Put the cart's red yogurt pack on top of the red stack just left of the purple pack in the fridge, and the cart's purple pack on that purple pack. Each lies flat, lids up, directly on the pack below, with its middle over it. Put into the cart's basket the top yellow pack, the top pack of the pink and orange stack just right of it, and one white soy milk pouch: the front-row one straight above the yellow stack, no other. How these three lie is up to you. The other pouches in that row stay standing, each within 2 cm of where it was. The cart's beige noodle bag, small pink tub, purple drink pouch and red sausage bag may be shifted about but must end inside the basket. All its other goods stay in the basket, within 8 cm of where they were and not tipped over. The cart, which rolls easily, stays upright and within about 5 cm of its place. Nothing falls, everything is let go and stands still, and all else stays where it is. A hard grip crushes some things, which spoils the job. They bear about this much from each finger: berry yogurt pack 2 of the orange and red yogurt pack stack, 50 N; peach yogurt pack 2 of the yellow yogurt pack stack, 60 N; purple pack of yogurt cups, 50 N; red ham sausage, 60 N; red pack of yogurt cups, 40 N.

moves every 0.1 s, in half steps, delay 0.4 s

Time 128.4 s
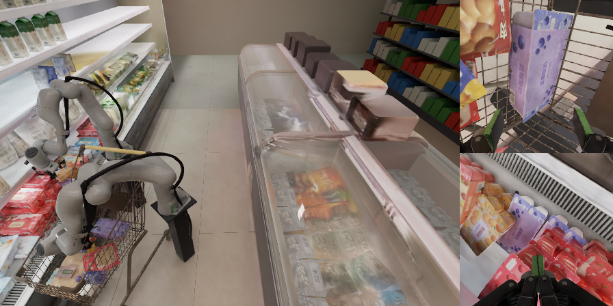C538 R180789549478591535551541424000e231645603 L280835461526568568496430571088e334696442

R498506495
R498506495
R498506495
R498506495
R498506495
R498504495
R498504495
R498502495
R498502495
R498500495
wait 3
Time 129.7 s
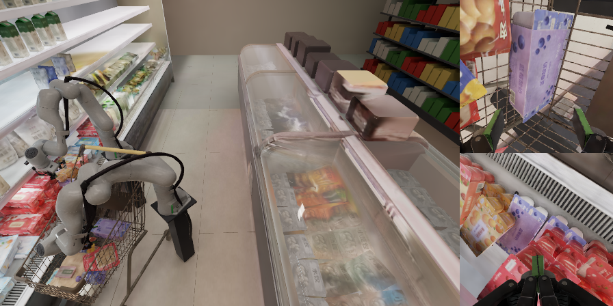C538 R180789549478591535551541424000e231645602 L280835461526568568496430571088e334696442

hold
hold
R504494480501498503540
R507490458504496505540
R513480414510492508540
R515474382515490510540
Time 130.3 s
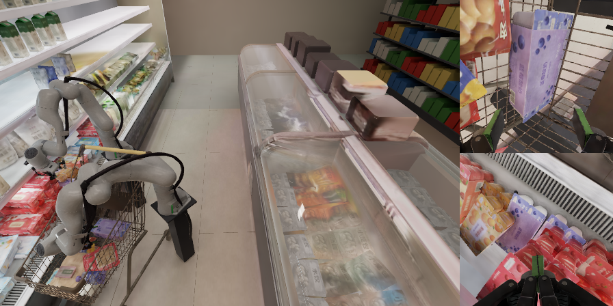C538 R180789548478591535551541424000e231646601 L280835461526568568496430571088e334696442

R505482363515492510540
R490496357512494511540
R470516364510498510539
R454528372509500509526
R443532375510500510514
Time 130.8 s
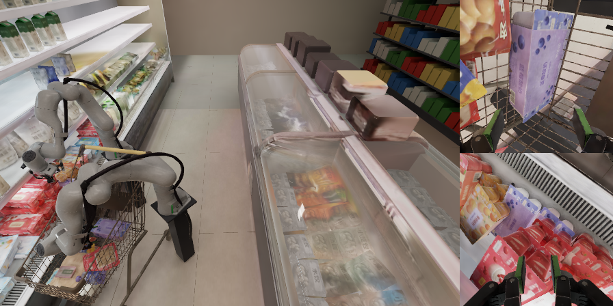C538 R183785534473589536555545430048e230649596 L280835461526568568496430571088e334696442

R436530376510498510500
R433528381509498512500
R432526387508496511500
R421528420509496509500
R411528451507496508500
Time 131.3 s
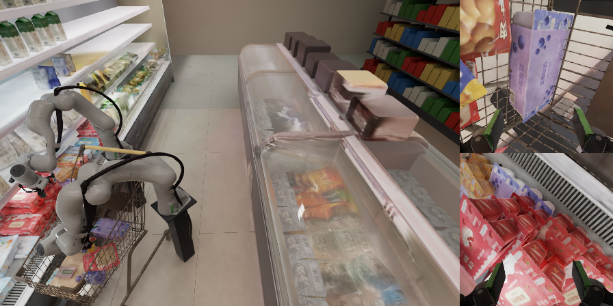C538 R180788509471588538556548432087e224661580 L280835461526568568496430571088e334696442

R403528481507496508500
R403526497505498507500
R415520505505498507500
R425516507503498506500
R433514509502496505500
